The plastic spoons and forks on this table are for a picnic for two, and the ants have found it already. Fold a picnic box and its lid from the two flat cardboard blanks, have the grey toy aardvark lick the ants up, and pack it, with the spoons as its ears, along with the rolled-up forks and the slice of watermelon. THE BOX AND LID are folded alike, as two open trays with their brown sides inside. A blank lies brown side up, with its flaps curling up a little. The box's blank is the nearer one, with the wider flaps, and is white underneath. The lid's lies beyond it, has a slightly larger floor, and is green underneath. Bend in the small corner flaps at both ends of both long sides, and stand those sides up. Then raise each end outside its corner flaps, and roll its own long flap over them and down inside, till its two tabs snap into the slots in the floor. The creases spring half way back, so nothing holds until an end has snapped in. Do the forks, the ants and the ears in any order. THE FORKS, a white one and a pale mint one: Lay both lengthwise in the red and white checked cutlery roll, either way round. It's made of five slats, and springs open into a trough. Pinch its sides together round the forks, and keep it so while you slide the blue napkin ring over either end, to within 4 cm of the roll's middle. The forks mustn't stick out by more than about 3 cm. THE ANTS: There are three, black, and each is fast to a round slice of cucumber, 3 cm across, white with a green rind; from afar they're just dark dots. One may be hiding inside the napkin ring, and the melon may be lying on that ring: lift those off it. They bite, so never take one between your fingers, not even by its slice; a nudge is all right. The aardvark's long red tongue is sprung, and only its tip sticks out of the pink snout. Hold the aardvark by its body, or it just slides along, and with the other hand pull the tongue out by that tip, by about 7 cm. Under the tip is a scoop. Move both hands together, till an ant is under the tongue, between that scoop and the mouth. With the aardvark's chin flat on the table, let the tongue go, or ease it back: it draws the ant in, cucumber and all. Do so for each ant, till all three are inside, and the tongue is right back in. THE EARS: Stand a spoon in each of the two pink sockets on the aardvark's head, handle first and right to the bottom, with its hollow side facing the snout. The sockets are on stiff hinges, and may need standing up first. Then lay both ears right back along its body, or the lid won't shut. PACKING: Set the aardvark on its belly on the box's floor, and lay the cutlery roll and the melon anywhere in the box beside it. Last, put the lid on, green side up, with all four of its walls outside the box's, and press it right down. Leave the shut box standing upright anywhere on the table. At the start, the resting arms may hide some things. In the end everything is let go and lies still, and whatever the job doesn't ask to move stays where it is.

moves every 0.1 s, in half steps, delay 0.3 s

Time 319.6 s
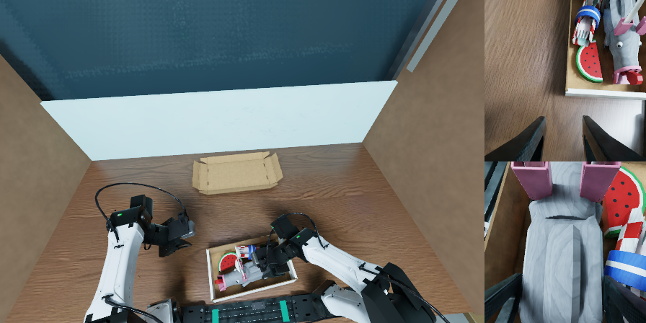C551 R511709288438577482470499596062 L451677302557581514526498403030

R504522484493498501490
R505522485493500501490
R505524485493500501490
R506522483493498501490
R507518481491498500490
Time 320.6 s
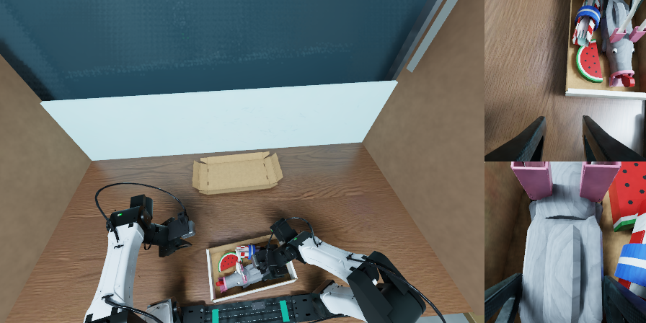C551 R511715288438576481470499595062 L451677302557581514526498403030

R504500488
R504502488
R504502488
R504502487
R504502487
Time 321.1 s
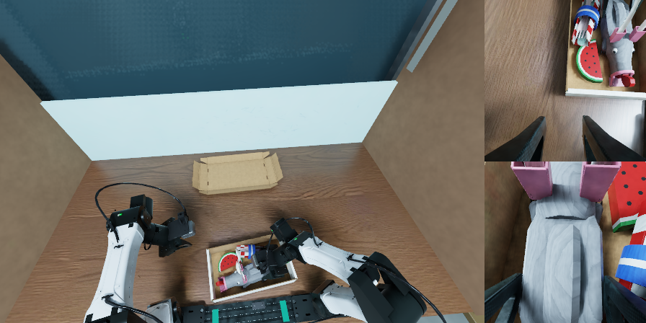C551 R511715288438576481470499595062 L451677302557581514526498403030

R504502488
R504502487
R504502487
R504502487
R504502487
R504502487
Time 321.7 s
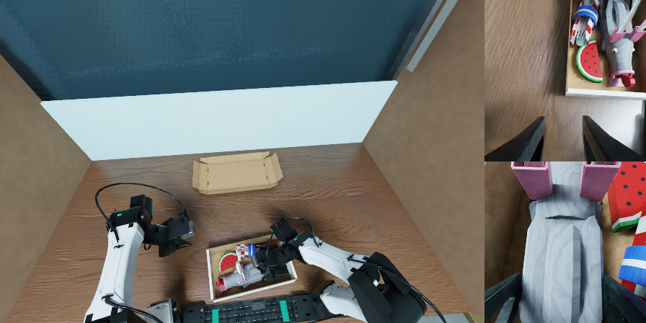C551 R511715288438576482470499595062 L451677302557581514526498403030

R504504488
R502502492
R500500496
hold
hold
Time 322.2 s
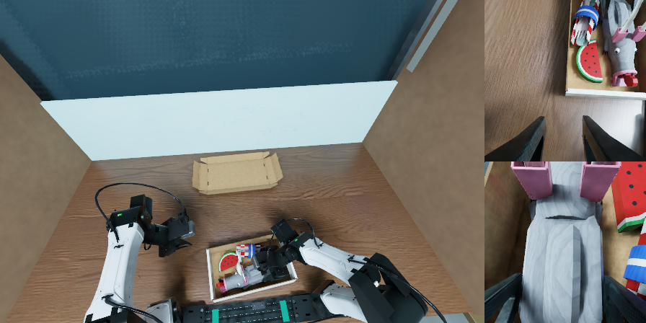C551 R512715287438576480470500595062 L451677302557581514526498403030

R503508495497500501490 L503494499504500502500
R504516493496500500490 L504488497507500504500
R503518495 L504488497507500504500
R501516498 L504490497507500504500
R504516497497500496514 L501494498
R506516496496500496508 L502496496
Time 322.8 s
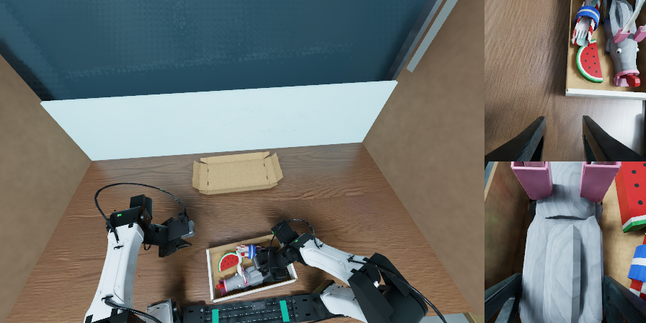C551 R512715286437575480470500595062 L451677302556581515526500403030

R506516496496500494507 L502498496
R507518499499500493500
R508518502499502493500
R508518502500502491500
R508520502500502491500
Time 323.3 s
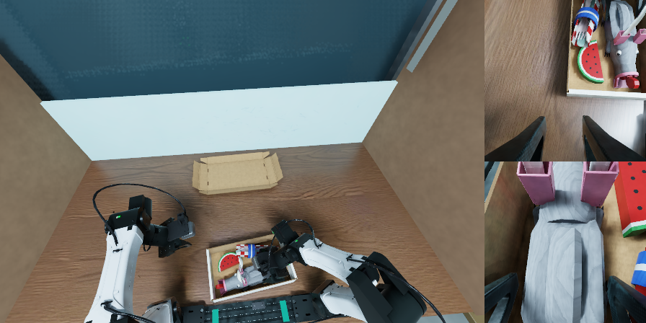C551 R511715286435573478469501595070 L451676302556581516526501403030

R510520503500502491500
R510520503500502491500
R509492509504502493500
R507462517507502495500
R503442530512502499500
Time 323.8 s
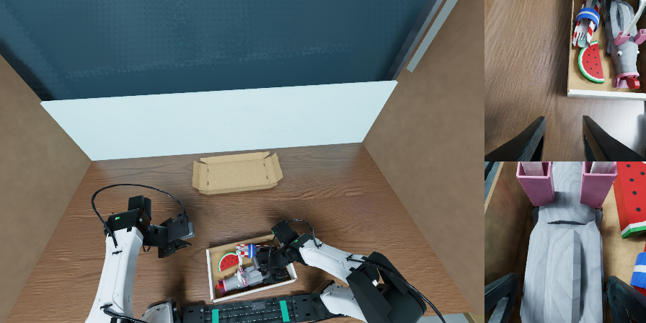C551 R511715286435573478469501595070 L451676302556581517526502404030

R500430536515502501500
R505430531513500500500
R504452524512500499500
R499476524513500500500
R520470523509500495500 L522506482496500498500
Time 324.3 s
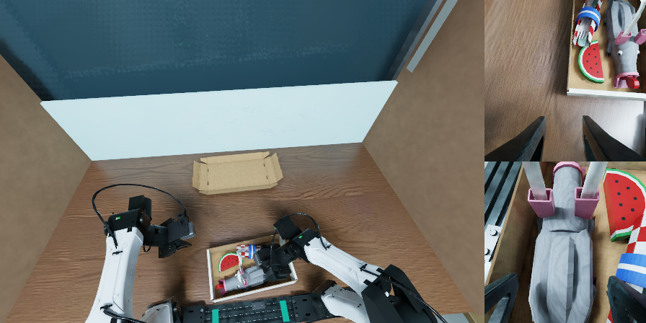C551 R513705286435573478471503596070 L451676302555582517526502404030

R540452527507500495500 L545510467
R547434536513498497500 L560514456495498497500
R531448537520494501500 L543512468493494496500
R531464533520500496500 L545510467490490497500
R539472528515510492500 L554508464492490498500
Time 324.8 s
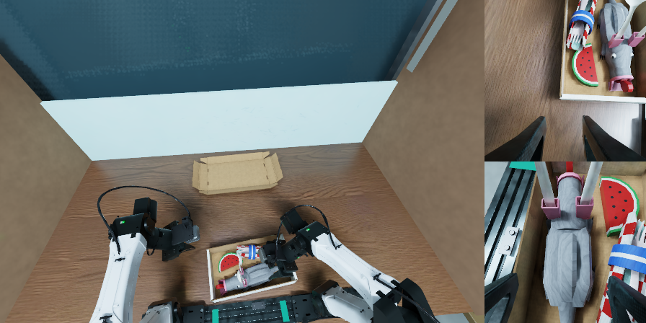C551 R518696288435573479474505596070 L458676297556582516523504403030

R543474530513516491500 L558504460492490498500
R544488528512522486500 L558504460490486497500
R547502521504526482500 L561508459487484498500
R548510515501528480500 L555510460485482499500
R550514516497532479500 L553510461486478502500
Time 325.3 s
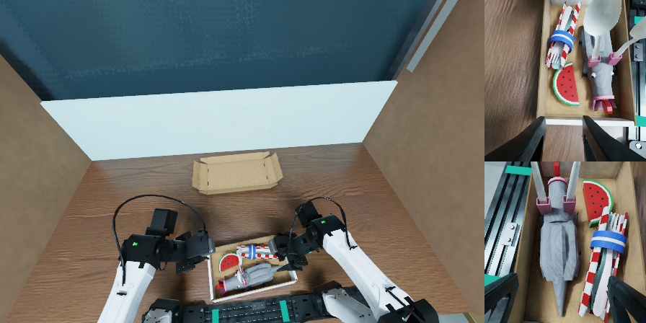C551 R524689291433573488481499598070 L470675289557580517521506402030

R552516517496536476500 L555510465487478503500
R549518513494534477500 L549510469487476503500
R556520514490540475460 L522514487488476505500
R563522518488548474460 L501514503491476505500
R570512526490552475479 L494514513496482504500
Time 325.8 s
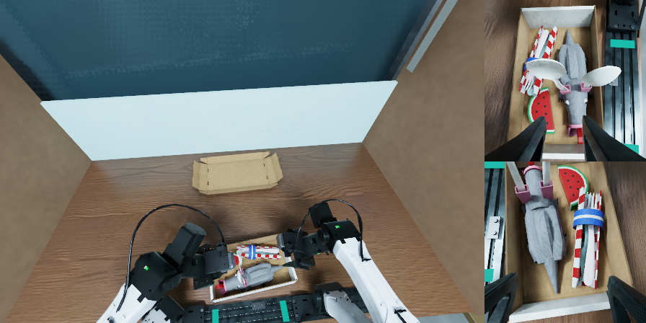C551 R530687294435576502499496600070 L484674280559579514519503402030

R573502532493554474500 L495512511498490504500
R574500535493556474500 L496510507500494504500
R575498537495556475500 L497510505
R576498535494558477500 L499510506
R577498534492558476500 L499510506
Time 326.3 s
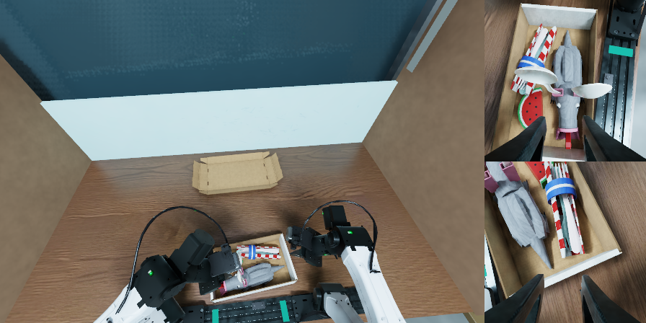C551 R541687299445582519531498595029 L485674279557581516528499404030

R579502535487556476500 L499510506
R582506534484556479500 L499510506
R582506534482558478500 L499510506
R582504532484558479500 L499510506
R582498532484560479500 L499510506
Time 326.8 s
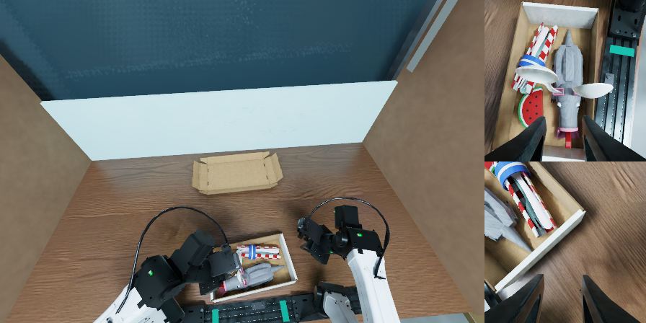C551 R550687302459586530558500582029 L485674279556581517529500404030

R583498530484560479500 L499510506
R582498527484560479500 L498510504
R584500524483560480500 L498506504
R581500520482560482500 L499504502
R578498518484556483500
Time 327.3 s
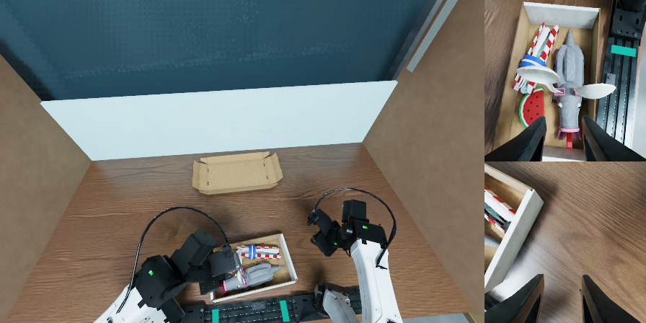C551 R561688307474591531581504558029 L485675279556581517529500404030

R566498515487546482500
R560498514488538483500
R556496514490534484500
R554496513492532485500
R551496514492528485500
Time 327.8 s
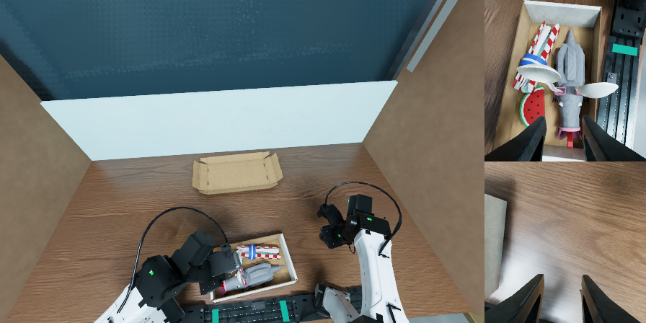C551 R571688309486595528596505529029 L485675279556581518530500404030

R549496513492526485500
R544496511494520486500
R538494510495514484500
R533494510496510485500 L502496505
R531494509496508485500 L505494509497500501500
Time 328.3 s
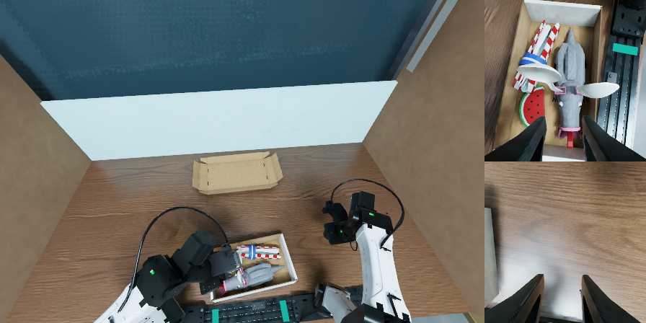C551 R575689310490596525599506516029 L485675279555581517530500404030

R530496508496508485500 L505492507
R530496508496506485500 L504488504
R530496508498506486500 L503480504
R530496508497506487500 L503480504504500496500
R528496507497506487500 L503480504504500496500
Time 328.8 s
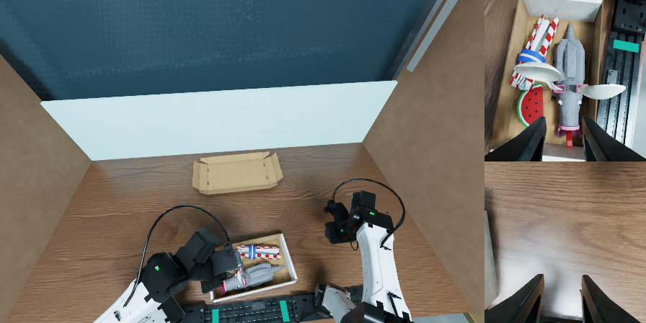C551 R575689310491596525599505513029 L485677280553583515530498405030

R528496507497504487500 L503480504504500496500
R527496509497504487500 L503480504504500496500
R527496509497504487500 L503480504504500496500
R527496509497504487500 L503480504504500496500
R527496509497504487500 L503480504504500496500
R527494509497504487500 L501486503
R524496505497504487500 L500494500
R517498502498504490500
R514498503497502492500
R513498502499502493500
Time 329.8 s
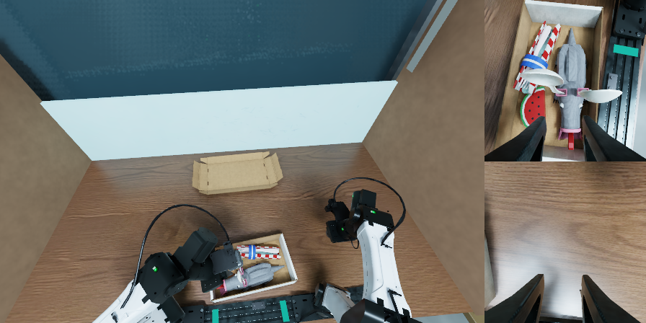C551 R577688311493597525599504512029 L486675280555582517530500405030

R511498501499502493500
R511498501499502493500
R511498501499502493500
R511498501499502493500
R511498501498502495500
R511498501498502495500
R508498502498502495500
R508498502498502495500
R510498503498502495500
